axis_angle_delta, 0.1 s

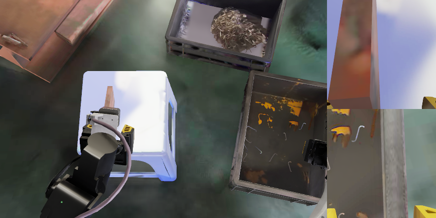R 245 -398 117, 47 -7 -88, -20 -98 -2, 56. L 261 149 271, 81 -8 -58, -11 -99 -2, 56. Camera 9 5 1102, 34 3 -94, 1 -100 -3

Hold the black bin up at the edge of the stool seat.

right position: -3.1 0.4 4.2; rotation: 0.44 -0.38 0.82 1.8; gripper: 5.6
left position: -2.5 0.6 6.3; rotation: -0.42 -0.85 0.33 5.8; gripper: 5.6
